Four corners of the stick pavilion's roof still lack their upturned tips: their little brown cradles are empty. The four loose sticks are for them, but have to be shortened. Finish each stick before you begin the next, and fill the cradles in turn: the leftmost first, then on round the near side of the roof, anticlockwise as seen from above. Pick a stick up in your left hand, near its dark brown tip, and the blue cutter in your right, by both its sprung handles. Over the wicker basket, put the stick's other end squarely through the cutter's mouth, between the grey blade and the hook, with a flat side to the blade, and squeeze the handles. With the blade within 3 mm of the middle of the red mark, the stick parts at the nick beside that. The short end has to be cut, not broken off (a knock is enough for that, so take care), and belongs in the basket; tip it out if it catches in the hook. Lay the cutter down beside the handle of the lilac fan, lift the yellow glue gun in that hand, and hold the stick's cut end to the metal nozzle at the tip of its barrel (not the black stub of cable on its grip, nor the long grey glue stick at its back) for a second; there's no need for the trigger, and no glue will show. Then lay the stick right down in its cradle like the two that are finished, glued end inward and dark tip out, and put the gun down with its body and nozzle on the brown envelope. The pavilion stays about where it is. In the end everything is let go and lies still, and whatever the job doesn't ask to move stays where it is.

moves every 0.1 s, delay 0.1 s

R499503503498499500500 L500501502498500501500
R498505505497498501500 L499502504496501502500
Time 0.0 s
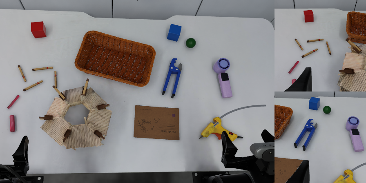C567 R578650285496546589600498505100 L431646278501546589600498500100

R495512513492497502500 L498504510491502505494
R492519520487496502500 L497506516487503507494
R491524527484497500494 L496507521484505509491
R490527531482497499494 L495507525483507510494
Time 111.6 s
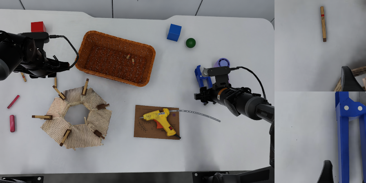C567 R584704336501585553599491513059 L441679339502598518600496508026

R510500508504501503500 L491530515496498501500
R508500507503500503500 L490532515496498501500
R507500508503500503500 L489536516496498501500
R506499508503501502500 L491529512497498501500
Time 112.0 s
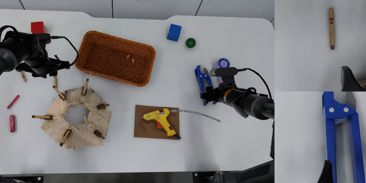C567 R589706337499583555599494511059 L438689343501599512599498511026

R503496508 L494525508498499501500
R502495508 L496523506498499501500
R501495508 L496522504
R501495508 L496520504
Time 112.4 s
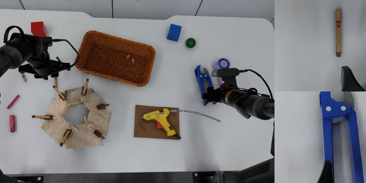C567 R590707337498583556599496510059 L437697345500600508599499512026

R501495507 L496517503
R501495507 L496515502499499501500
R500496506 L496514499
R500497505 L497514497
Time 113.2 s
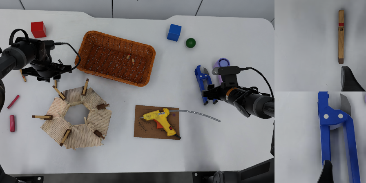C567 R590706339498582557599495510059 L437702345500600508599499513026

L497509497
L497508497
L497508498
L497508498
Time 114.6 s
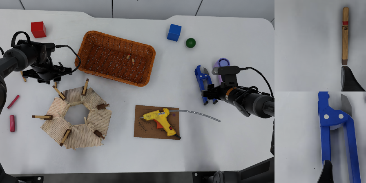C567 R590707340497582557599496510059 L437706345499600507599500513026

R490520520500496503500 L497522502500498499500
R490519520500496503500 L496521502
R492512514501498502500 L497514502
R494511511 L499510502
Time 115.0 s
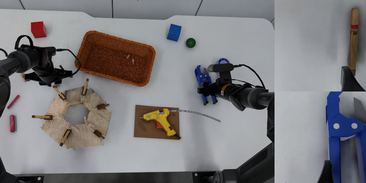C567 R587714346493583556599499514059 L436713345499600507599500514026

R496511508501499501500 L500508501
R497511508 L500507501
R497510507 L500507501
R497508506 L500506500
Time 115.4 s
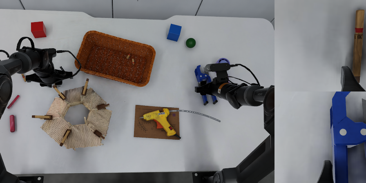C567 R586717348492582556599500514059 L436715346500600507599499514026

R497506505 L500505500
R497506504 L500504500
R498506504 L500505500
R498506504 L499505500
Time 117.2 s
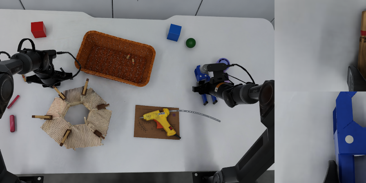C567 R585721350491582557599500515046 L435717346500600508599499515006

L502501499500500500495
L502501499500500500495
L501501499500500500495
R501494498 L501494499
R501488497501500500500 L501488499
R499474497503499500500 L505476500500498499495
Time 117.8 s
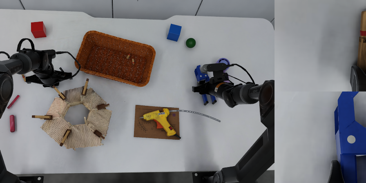C567 R585720350491582557599501515045 L435717346500600508599499515006

R497463497504497500500 L509463501500497497494
R491461502506493499500 L519453505502492494494
R485463505507490499500 L528450509503489491494
R478473509507486499500 L536454511503486488494
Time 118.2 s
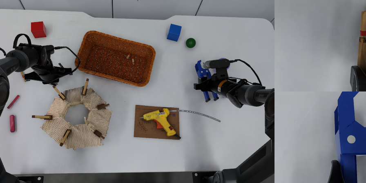C567 R582709351487578562598500521045 L438707347503600509597495523006

R472480513508483499500 L539460511503485486494
R473485514508485500500 L532469509502488488494
R472484517509484500500 L533470508502489488494
R470485518509483500500 L536468509501488487494
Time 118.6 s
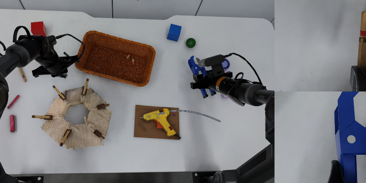C567 R575705354476573564593499536045 L448699351514598512591482537006

R472488515508484499500 L533469508501490488494
R470489514508483499500 L535468508500490487494
R468489515509482499500 L537467507500489486494
R472489513508484500500 L534469506500491487494
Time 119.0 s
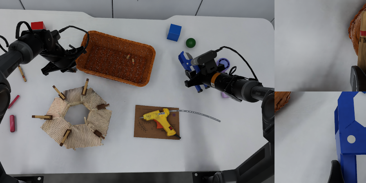C567 R567703357466569564587497550045 L457694353524596514583472548006

R470488512509483500500 L536468505499491486494
R468488512509482500500 L538466505498491485494
R470489511508484500500 L535468504498492487494
R468489510508483500500 L537469503496492486494
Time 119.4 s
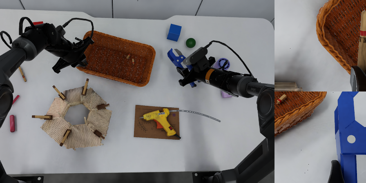C567 R557700360454564562576493564045 L467687356536592516572462558006

R467488509509482500500 L539469501495492485494
R471489508508484500500 L535472501495493486494
R469488507509483501500 L537473499494493486494
R467488507509482501500 L539473499493493485494
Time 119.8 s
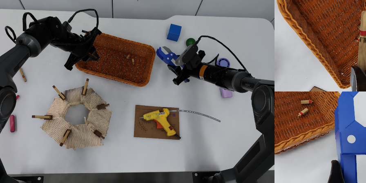C567 R548698363443559557564488576045 L477680358547587517559455566006

R470489506508484501500 L535476498493495486494
R469489505509483501500 L537474497492495486494
R467489504510482501500 L539473496491495485494
R472490503509485501500 L534475495492496487494
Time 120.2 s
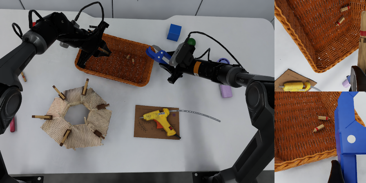C567 R537696365431553549548482586045 L489674359559579516544452576006

R470489502509484501500 L535474493491496486494
R467489502510482501500 L538472493490496484494
R472490502508484501500 L532475493491497487494
R474491500508485501500 L533475492490498487494
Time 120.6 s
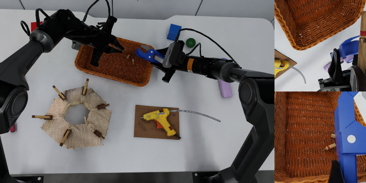C567 R528695365423548541533476591045 L499668359570571513531454583006

R478491500507487501500 L531475491490499487494
R479492500507489501500 L530475490490499487494
R483492500506491501500 L527478490491500488494
R487493501505493501500 L524480491492500489494
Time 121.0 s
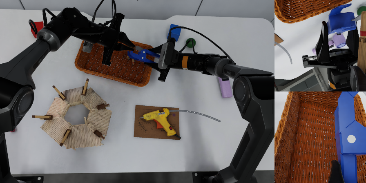C567 R522694365418546534522471593045 L508664358577563509522460589006

R491493501504495501500 L521483492493501491494
R493494501503496501500 L517484493494501492494
R494494501503497501500 L512486494496502494494
R495494501502498500500 L510490495496502495494
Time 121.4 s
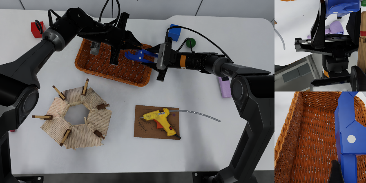C567 R520693364416544531519470593045 L512663357582557506517465592006

R496495502 L509493496496502494494
R496495502 L508493496497502495494
R497494502 L505494497499502496494
R498496502 L502495498500502497494
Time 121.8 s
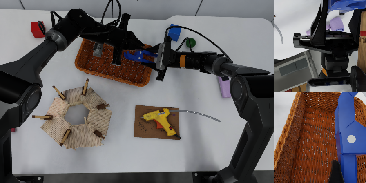C567 R519693364416544531518469593045 L514664358584555505515469594006

R499497501 L501494498501502497494
R499497501 L500493498501502498494
R500498500 L500493498501502498494
L500493498
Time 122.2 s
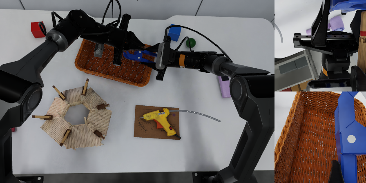C567 R519692365416544531517468593045 L514664358584554504515469594006

L500493497
L500492497501502498494
L500493497
L500494498
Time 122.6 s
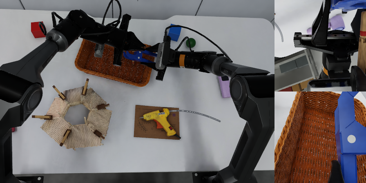C567 R519692365416544531517468593045 L514664357585553503516469594006

L500495499
L500495499
L500496500
L500496500
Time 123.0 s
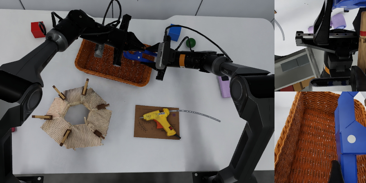C567 R519692365416544531517468593045 L514664357585553503517469593006

L500497500
L500498500
hold
hold
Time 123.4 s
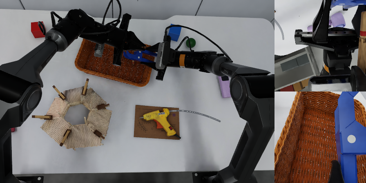C567 R519692365416544531517468593045 L514663357585552503517468593006

hold
L499502500
L499503500
L496508502501501500494
L494513503
L493517505
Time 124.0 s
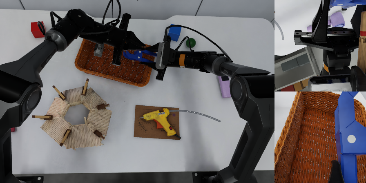C567 R519692365416544531517468593045 L514663357585552503517466592006

L493520505
L495520504
L496520503497500501494
L496519502497500501494
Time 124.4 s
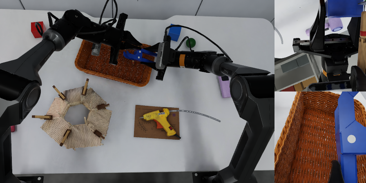C567 R519692365416544531517468593045 L511666359586552504517465592006

L496518502
L497517502
L497517502
L496518502
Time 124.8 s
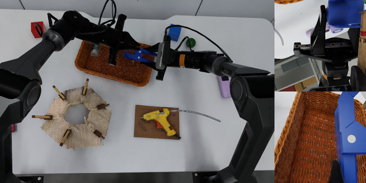C567 R519692365416544531517468593045 L511668360586551503517465592006

R500500500500500501495 L497517502
R499500500500500501495 L498514502
L499512501
L499510500
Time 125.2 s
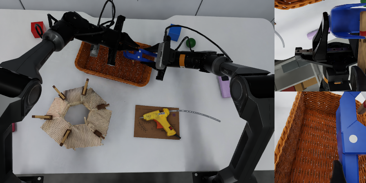C567 R519692365416544530517468593043 L510669360586552503517466592006

L500510500
L500510500
L500509500
L499506500
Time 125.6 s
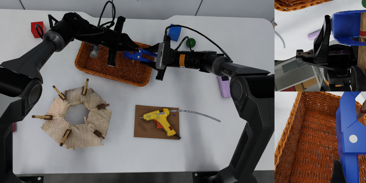C567 R519692365415543530517468593043 L510671360585552503517466593006

L500503500
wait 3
L500501502
L500501503
L500500503
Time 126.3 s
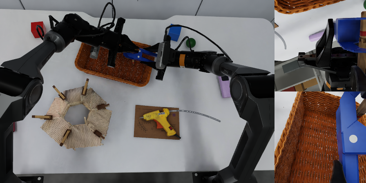C567 R519692365415543531517468593043 L510672360585552502518468593006

L500499502
L500497502
L500496502
L500496502
L501497502
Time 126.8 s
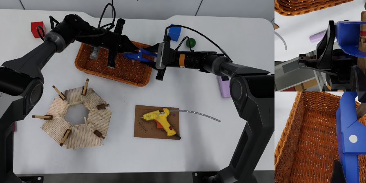C567 R519692365415543531517468593043 L510673360585552502517468593006

L500498502
L500499501
hold
hold
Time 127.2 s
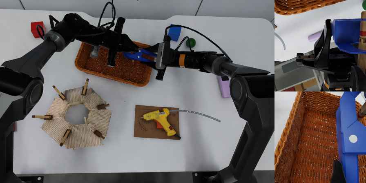C567 R519692365415543531517468593043 L510672361585552503517467593006

hold
R501500500500500499492
R501500501500500499492
R500500500500500500495
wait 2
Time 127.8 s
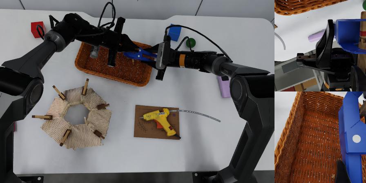C567 R519692365415543531517468593037 L510672361585552503517467593006

hold
R500500500500500500490
R500500500500500500490
R500500500500500499494
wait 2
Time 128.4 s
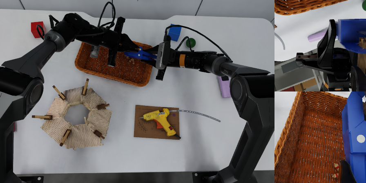C567 R519692365415543531517468593029 L510672361585552503517467593006

hold
hold
hold
hold
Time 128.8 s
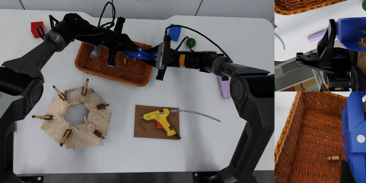C567 R519692365416544531517468593029 L510672361585552503517467593006

hold
hold
R499498500501499501514
R499498500501500501514
R499499500501500500506
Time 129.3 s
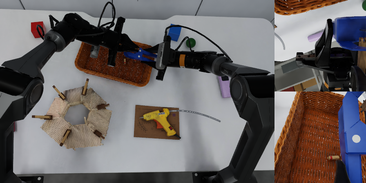C567 R519692365416544531517468593044 L510672361585552503517467593006

hold
hold
hold
hold
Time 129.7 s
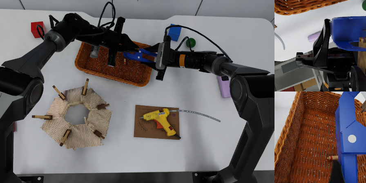C567 R519692365416544531517468593045 L510672361585552503517467593006

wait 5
R501500500 L502496498
L503493496
R509500500 L506487494
R516500500 L508481492
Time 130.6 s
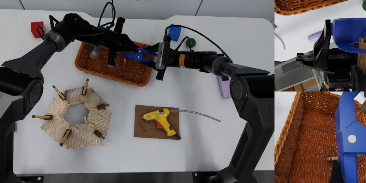C567 R519692365416544531517468593045 L510672361585552503517467593006

R526500500498504500500 L508477486502501500494
R535499500497507501500 L508478480503503500494
R535499501496512501500 L502481471507506501494
R533499502495516501500 L498483464510508502494
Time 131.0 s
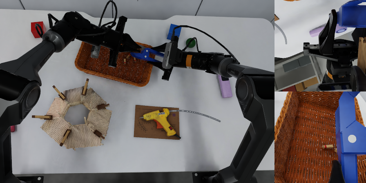C567 R529692365418545536524469592045 L511666355585553501519466592006

R523500503496513501500 L498488472509507502494
R521501504496513500500 L497488470511508501494
R521501504496514500500 L495489466512509501494
R524502504495516499500 L493488461513510502494
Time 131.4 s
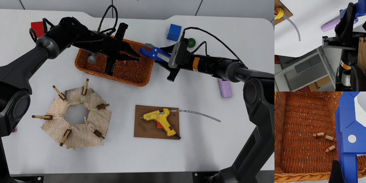C567 R535692366424547546537473589045 L509663344584555499529458586006

R526503504495517500500 L493487459514510501494
R527504504494517500500 L493488458515511501494
R526504503494517500500 L492490460515511501494
R527504502494517500500 L492491460515511501494
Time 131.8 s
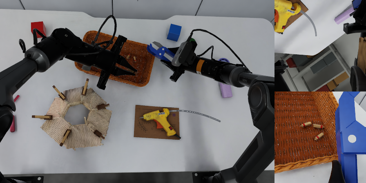C567 R542693366434550556552478582045 L507659330582557496540448575006

R528505501494517500500 L490493459515511501494
R527505501494517500500 L490494461514510501494
R528507500493517500500 L490495461514511501494
R529507498493517500500 L489496461515511500494
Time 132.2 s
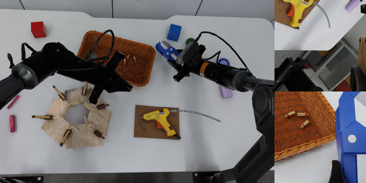C567 R550694366445555563566482573045 L503657317581559495549439562006

R527507498494516500500 L490497464514511500494
R528508496493517500500 L489498463515511500494
R529509495493517500500 L488499462515511500494
R527508495493516500500 L489499466514510500494
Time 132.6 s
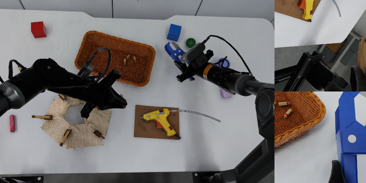C567 R557696364457560568578486562045 L500656304579560493556431546006

R528509494493516500500 L488501466515511499494
R529510493492517501500 L487502464515512499494
R526509493493516501500 L489502468514510499494
R527511491492517501500 L489502468514510499494
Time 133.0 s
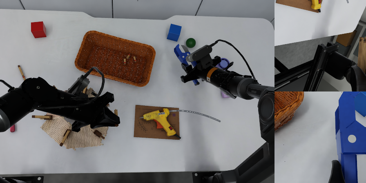C567 R565699362469565569587490548045 L496657291578561492561426528006

R528512489491518501500 L487503466516511499494
R524511490493515501500 L489502472513510499494
R527512488492516501500 L489504472513511499494
R529514485490518501500 L488505471514511498494
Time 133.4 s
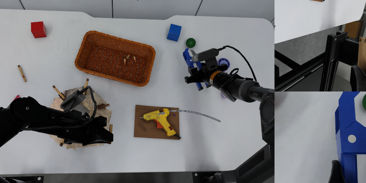C567 R571702358479571568594494535045 L493658282578562492562423513006

R532517482489520501500 L490505476513510498494
R532519479488521502500 L493504484511508498494
R526523482490518502500 L497501494507505499494
R520525486492513501500 L500499499504502499494
